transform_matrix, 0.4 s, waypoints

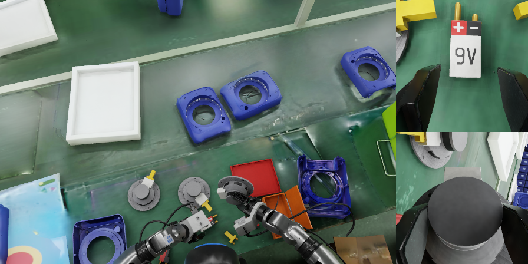R 272 -97 143, 56 64 -53, 39 35 85, 52. L 204 22 45, 23 -54 -81, -91 -42 2, 47. Camera 47 34 1167, 42 -2 -91, -6 -100 0
right matrix: -0.728 0.394 0.561 0.272 0.684 0.354 0.638 -0.097 0.053 0.848 -0.527 0.143; gripper: 0.052
left matrix: 0.356 -0.906 0.228 0.204 -0.731 -0.422 -0.537 0.022 0.583 0.024 -0.812 0.045; gripper: 0.047

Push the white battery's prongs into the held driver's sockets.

right matrix: -0.728 0.393 0.561 0.272 0.683 0.354 0.639 -0.097 0.052 0.849 -0.526 0.143; gripper: 0.011
left matrix: 0.356 -0.903 0.241 0.215 -0.741 -0.430 -0.515 0.006 0.569 0.005 -0.822 0.015
